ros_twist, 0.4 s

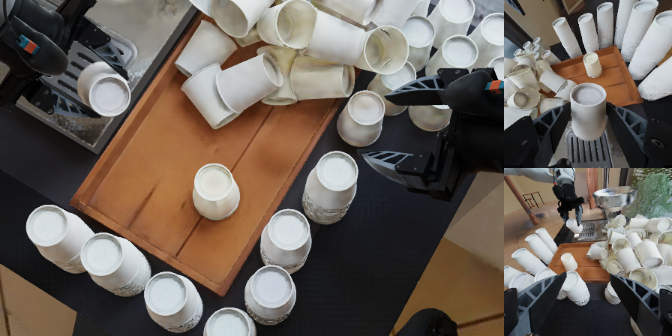R 429 -60 188, 12 81 -57, 96 -25 -15, 70. L 434 255 134, -11 -60 -79, -84 48 -24, 49. Camera 143 28 959, 27 5 -96, 19 -98 0

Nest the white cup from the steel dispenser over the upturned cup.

right_twist: {linear: {x: 0.000, y: 0.000, z: 0.000}, angular: {x: 0.00, y: 0.00, z: 0.00}}
right_gripper: {position: 0.071}
left_twist: {linear: {x: -0.028, y: -0.050, z: 0.006}, angular: {x: -0.21, y: 0.24, z: 0.07}}
left_gripper: {position: 0.047}
